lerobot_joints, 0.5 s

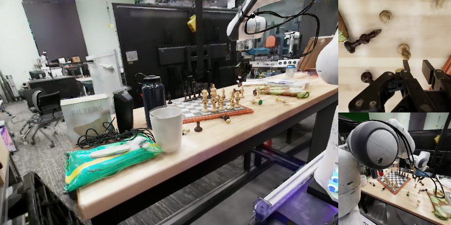R joints -25 15 -4 -108 3 123 -32, 540 -301 110, -1 1 -100, -1 100 1, 28. Camera -70 582 273, 82 -48 -31, -53 -84 -9
{"j1.pos": -25.4, "j2.pos": 14.7, "j3.pos": -4.4, "j4.pos": -107.6, "j5.pos": 2.9, "j6.pos": 123.0, "j7.pos": -32.2, "grip.pos": 32}

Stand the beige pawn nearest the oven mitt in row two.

{"j1.pos": -25.6, "j2.pos": 15.4, "j3.pos": -4.8, "j4.pos": -106.7, "j5.pos": 3.1, "j6.pos": 123.2, "j7.pos": -32.8, "grip.pos": 32}
